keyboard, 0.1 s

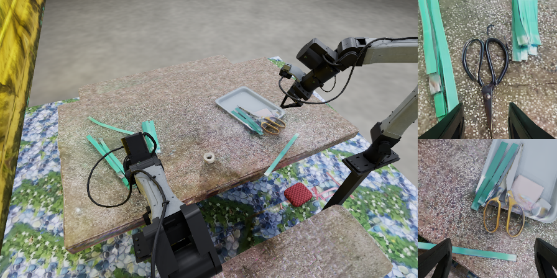R 288 522 687, -44 86 26, 53 2 85, 80. L -229 640 474, -32 72 61, 89 1 45, 42. Camera 715, 0 73 68, 100 0 0

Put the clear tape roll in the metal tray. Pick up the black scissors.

R> a23 f11 s11 q3 x6 L> x1
